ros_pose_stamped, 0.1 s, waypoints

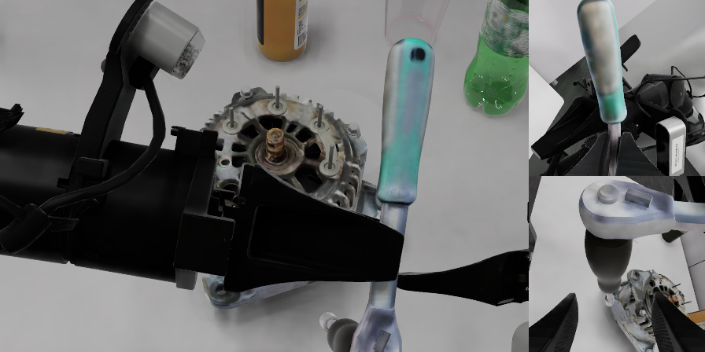R 172 -76 281, 32 78 -53, 86 -2 50, 51. L 182 -40 365, -10 -99 -14, -58 -5 81, 8. Camera 3 -2 703, 54 2 -84, 2 -100 -1
right_pose: {position: {x: 0.1716, y: -0.0756, z: 0.2814}, orientation: {x: -0.538, y: -0.689, z: -0.468, w: 0.130}}
right_gripper: {position: 0.0506}
left_pose: {position: {x: 0.1823, y: -0.0405, z: 0.3647}, orientation: {x: 0.706, y: -0.264, z: 0.164, w: 0.637}}
left_gripper: {position: 0.0077}

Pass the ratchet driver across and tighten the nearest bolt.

right_pose: {position: {x: 0.1715, y: -0.0758, z: 0.2809}, orientation: {x: -0.538, y: -0.689, z: -0.469, w: 0.128}}
right_gripper: {position: 0.0498}
left_pose: {position: {x: 0.1817, y: -0.0400, z: 0.3653}, orientation: {x: 0.704, y: -0.266, z: 0.166, w: 0.638}}
left_gripper: {position: 0.0000}
